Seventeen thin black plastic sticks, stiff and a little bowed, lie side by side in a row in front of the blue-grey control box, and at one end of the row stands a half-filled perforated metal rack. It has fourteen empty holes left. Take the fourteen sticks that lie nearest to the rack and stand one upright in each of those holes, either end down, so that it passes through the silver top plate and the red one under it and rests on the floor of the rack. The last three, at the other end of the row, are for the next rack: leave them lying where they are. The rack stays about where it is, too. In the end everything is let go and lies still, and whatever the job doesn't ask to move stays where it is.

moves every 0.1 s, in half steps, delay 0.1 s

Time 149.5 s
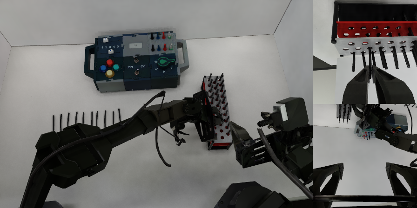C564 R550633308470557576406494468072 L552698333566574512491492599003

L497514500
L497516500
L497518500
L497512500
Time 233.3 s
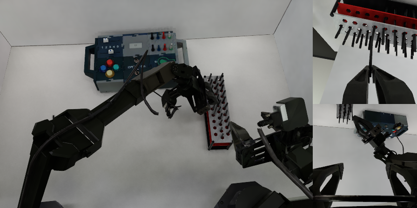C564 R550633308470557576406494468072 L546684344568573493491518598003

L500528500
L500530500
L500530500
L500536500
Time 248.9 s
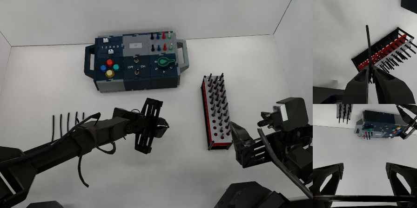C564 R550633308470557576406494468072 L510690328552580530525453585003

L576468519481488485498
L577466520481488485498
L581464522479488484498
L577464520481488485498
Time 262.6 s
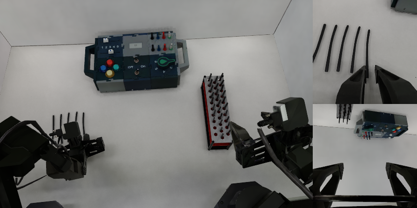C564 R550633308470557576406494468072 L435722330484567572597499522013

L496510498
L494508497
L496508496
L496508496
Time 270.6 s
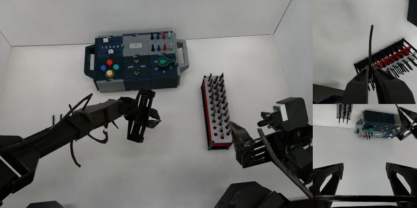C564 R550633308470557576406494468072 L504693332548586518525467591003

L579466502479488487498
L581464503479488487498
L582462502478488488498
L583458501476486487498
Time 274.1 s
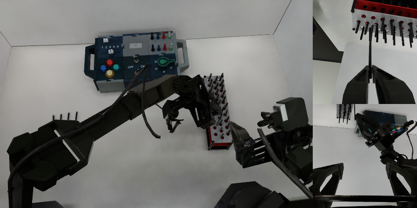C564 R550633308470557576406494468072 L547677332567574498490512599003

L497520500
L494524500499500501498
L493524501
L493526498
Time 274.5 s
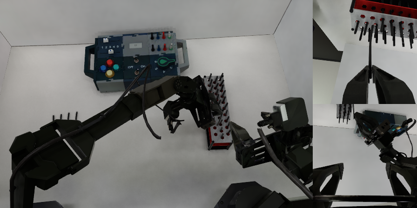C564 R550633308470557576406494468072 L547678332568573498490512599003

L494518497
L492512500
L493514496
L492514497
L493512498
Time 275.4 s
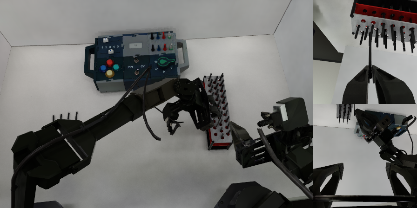C564 R550633308470557576406494468072 L547681332567574497490513599003

L497500503
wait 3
L500504503
L500508503
L501512501
L501518501
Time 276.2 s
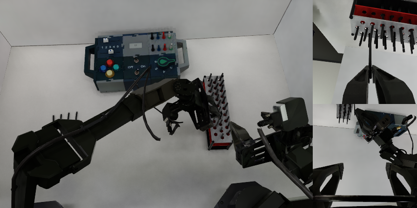C564 R550633308470557576406494468072 L546682332567574497491512599003

L500516500
L500510500
L501504499
hold
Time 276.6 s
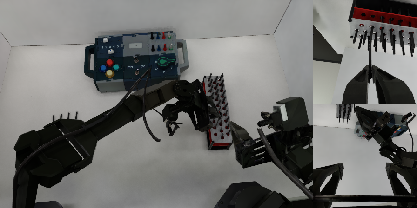C564 R550633308470557576406494468072 L546683332567574497490512599003

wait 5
L499510499
L500518500
L500526500
L500528500
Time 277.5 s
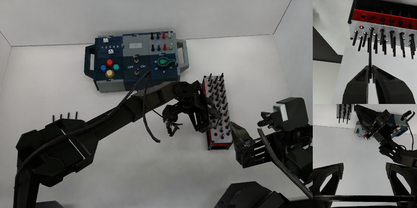C564 R550633308470557576406494468072 L546686332567574497491512599003

L499530499
L499532501
L499536501
L500538500
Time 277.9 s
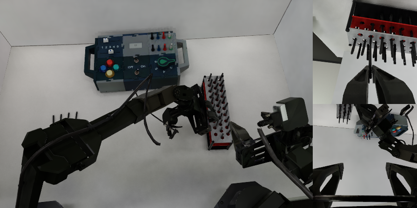C564 R550633308470557576406494468072 L547692332567574497491512599003

L500526500
L499524499
L499522499
L500522500
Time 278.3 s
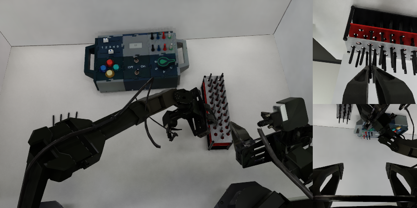C564 R550633308470557576406494468072 L547696332567574497491512599003

L499518499
L499512499
L499512501
L500514500
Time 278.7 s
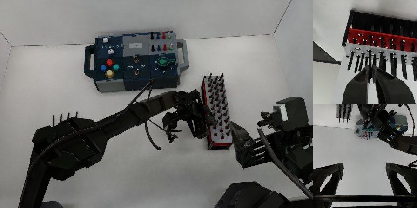C564 R550633308470557576406494468072 L547699332567574497491512599003

L499518501
L499512499
L497506500
hold
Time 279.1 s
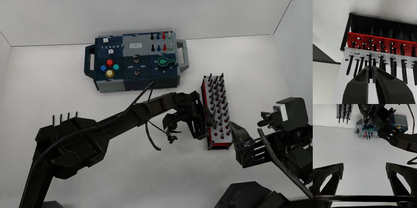C564 R550633308470557576406494468072 L547701332567574497490512599003

hold
L499500499499500501514
L499500499499500501507
hold
hold
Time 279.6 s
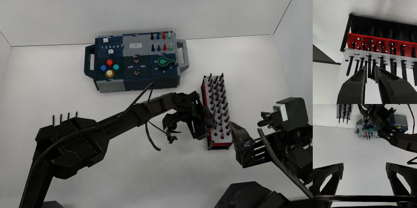C564 R550633308470557576406494468072 L546701332567574497491512599009

L490492498500502500505
L482486498501502501505
L453486495511506506500
L432480495522512509500
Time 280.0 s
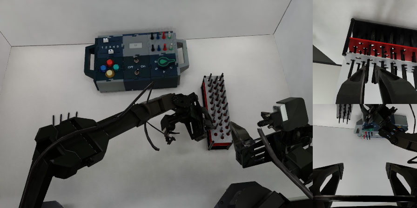C564 R550633308470557576406494468072 L543703331565576496492512599013

L421486492531516512500
L420498491532516514500
L437502491525514512500
L437504491524514511500
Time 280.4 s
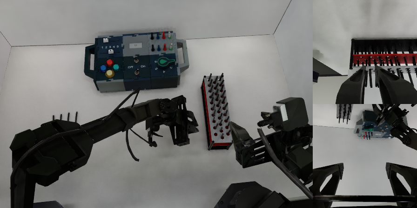C564 R550633308470557576406494468072 L530704329558581502501496600013

L428508488527516513500
L431506491525514512500
L430508490525514512500
L424512490525514515500
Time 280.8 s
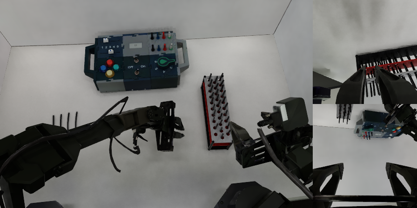C564 R550633308470557576406494468072 L518707326552585508512483598013

L424512490525514515500
L421510492526514516500
L418512492526516516500
L425512491524516516500
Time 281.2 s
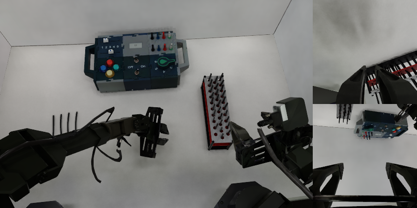C564 R550633308470557576406494468072 L505710324545588516523471593013

L424514492525516518500
L421514492526518519500
L432510495524516516500
L428510497522516518500
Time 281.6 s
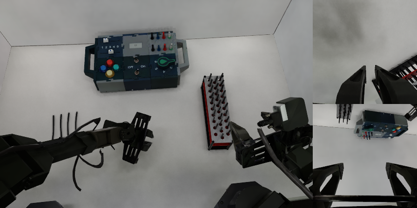C564 R550633308470557576406494468072 L492713322538589524535462586013

L421512495525518520500
L432510495521516519500
L429510498522516520500
L422510497523520525500
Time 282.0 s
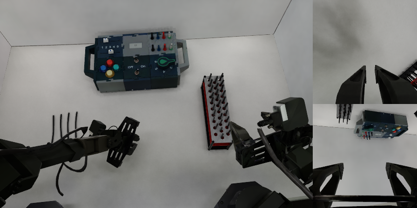C564 R550633308470557576406494468072 L481715321531589532547456577013

L435508498519516520500
L432508501521516522500
L425508499523518527500
L438506501518512522500
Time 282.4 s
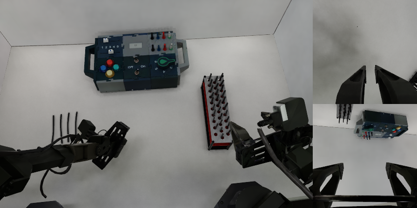C564 R550633308470557576406494468072 L469716322524588541561454564013

L435504501518512522500
L425504502521516527500
L415502506525522535500
L414500508526520536500
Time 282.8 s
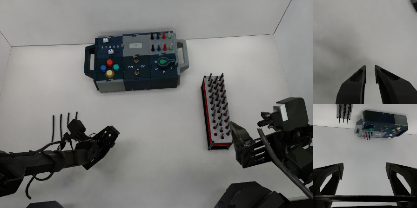C564 R550633308470557576406494468072 L457716322515585550573457553013

L416500508525520537500
L419498511525520537500
L422502511523520539500
L423506512520520542500
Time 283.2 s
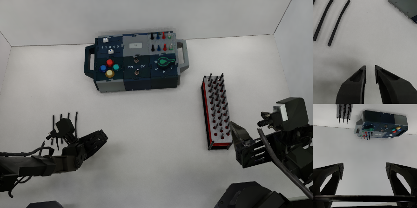C564 R550633308470557576406494468072 L443715325504578562586466537013

L429512510516520543500
L433516508513518543500
L455514502508512528500
L465520501505512526500
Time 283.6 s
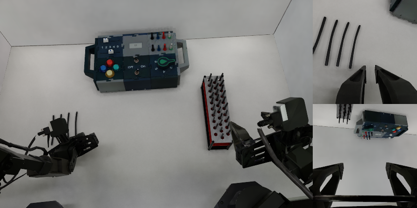C564 R550633308470557576406494468072 L433716328493572570595483526013

L467524501504512524500
L467524501504512524500
L470520501502508520500
L482514498500506514500
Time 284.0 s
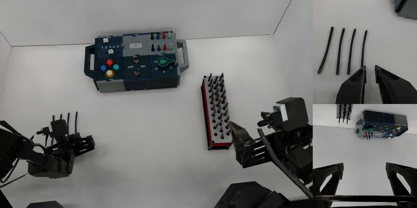C564 R550633308470557576406494468072 L428719330489568572598494520013

L489516497498504510500
L493518498498504507500
L493520504501504507500
L494520506501504507500
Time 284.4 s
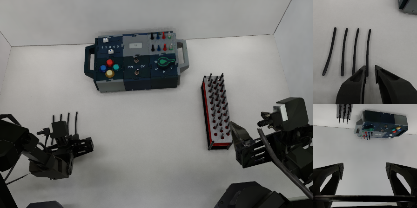C564 R550633308470557576406494468072 L427721329487568572598498519013

L496518507501504504500
L494514503
L496508501
L499506499
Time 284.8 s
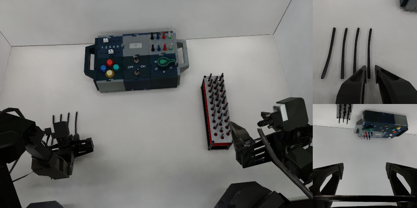C564 R550633308470557576406494468072 L426723330487567573598500517013

hold
L499504499
L500504497
hold
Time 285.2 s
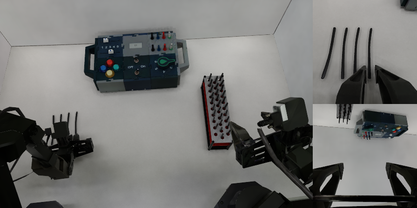C564 R550633308470557576406494468072 L426724330487567573599500517013

hold
hold
hold
L501506499
L503512500
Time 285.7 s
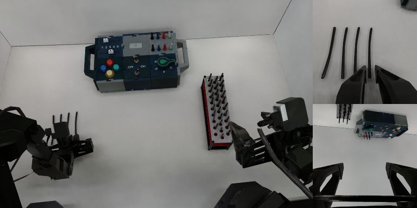C564 R550633308470557576406494468072 L426724330487568573599500517013

L503514503
L503516503
L503516503
L503512500
